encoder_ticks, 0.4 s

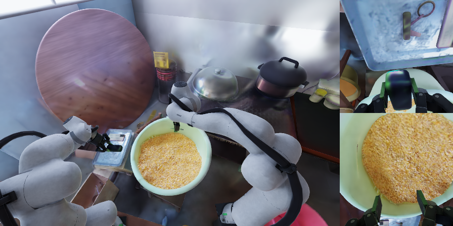R joints 29 1 3 -107 4 110 123, 479 -63 760, 0 8 -100, -100 1 0, 68. L joints 18 -5 -3 -136 -25 122 -49, 456 422 607, -2 -38 -93, 99 -16 4, 45. Camera -107 -1 1517, 69 -3 -73, -8 -100 -3
2373,2056,2086,827,2093,3305,3444,68,2249,1996,2013,498,1759,3435,1492,45

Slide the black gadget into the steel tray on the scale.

2373,2056,2086,827,2093,3305,3444,67,2279,2063,2049,521,1770,3446,1578,5
